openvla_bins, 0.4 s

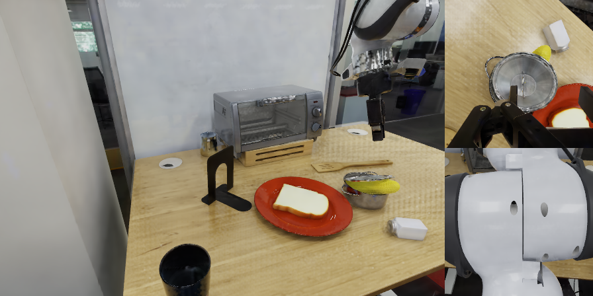R 410 -26 614, 14 99 4, -61 11 -79, 70. Camera 433, -3 -91 -41

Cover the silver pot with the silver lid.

done
